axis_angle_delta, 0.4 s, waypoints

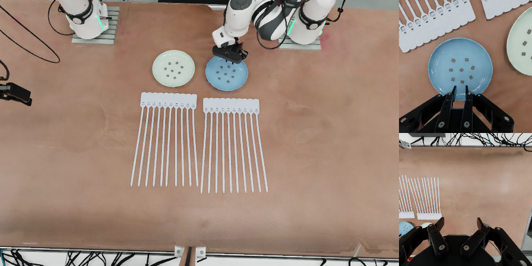R 579 -482 409, -9 0 -100, -3 -100 1, 89. L 185 164 58, -4 2 -100, -40 -91 0, 28. Camera 860 20 1022, -31 1 -95, -2 100 1

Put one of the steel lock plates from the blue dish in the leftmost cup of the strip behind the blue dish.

right position: 0.0 0.0 0.0
left position: 0.2 -0.3 -3.1; rotation: -0.06 0.01 -1.00 15.9; gripper: 2.7
